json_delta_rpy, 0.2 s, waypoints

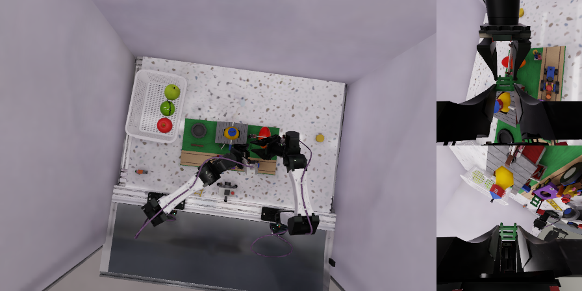R 338 -98 203, 21 73 -65, -85 -20 -49, 35. L 317 -66 228, 43 -78 -46, -86 -19 -48, 35. Camera 274 52 1429, 4 1 -100, 13 -99 -1

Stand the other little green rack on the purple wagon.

{"right": {"position": {"x": 0.1, "y": -0.2, "z": -0.4}, "grip": 0.64}, "left": {"position": {"x": 0.1, "y": -0.1, "z": 1.4}, "grip": 0.28}}
